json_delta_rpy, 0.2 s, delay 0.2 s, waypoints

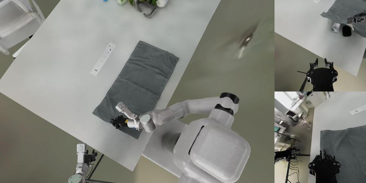R 473 94 160, 76 32 -56, 1 -88 -48, 9. L 503 319 133, 25 -44 -86, -87 -50 0, 30. Camera 301 92 1246, 12 -21 -97, -88 -48 0

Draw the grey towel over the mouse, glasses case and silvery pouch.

{"right": {"position": {"x": -1.5, "y": 19.9, "z": -27.9}, "rotation": {"roll": -6.9, "pitch": 0.2, "yaw": 0.1}, "grip": 0.00}, "left": {"position": {"x": 0.2, "y": 0.1, "z": 0.3}, "rotation": {"roll": 0.1, "pitch": 0.0, "yaw": 0.1}}}
